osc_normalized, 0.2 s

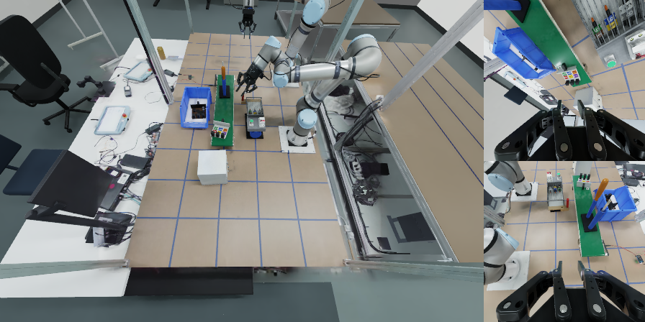R 395 -347 362, 1 43 -90, 100 -3 0, 37. L 443 276 344, 56 33 -76, -75 59 -29, 38. Camera 461 1142 1032, -4 -49 -87, -100 0 5

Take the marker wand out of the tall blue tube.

[0.000, 0.000, -0.003, 0.000, 0.000, 0.000, 0.18, 0.212, -0.410, 0.102, 0.102, 0.021, -0.254, 0.13]
